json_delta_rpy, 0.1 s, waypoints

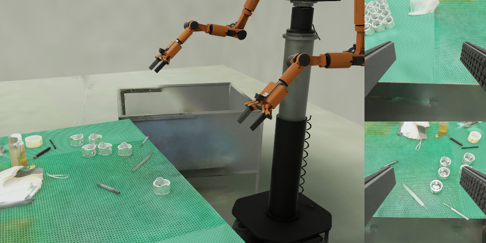R 614 -394 476, 74 1 -67, 0 -100 -2, 73. L 560 392 427, 75 0 -67, -1 -100 -1, 72. Base. Camera 1310 1467 913, -40 -85 -34, -91 42 0

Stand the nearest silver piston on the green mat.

{"left": {"position": {"x": 0.0, "y": -0.2, "z": -0.1}, "rotation": {"roll": 0.0, "pitch": 0.0, "yaw": -0.2}}, "base": {"forward": 9.1, "left": 2.7, "turn_left": 0.4}}
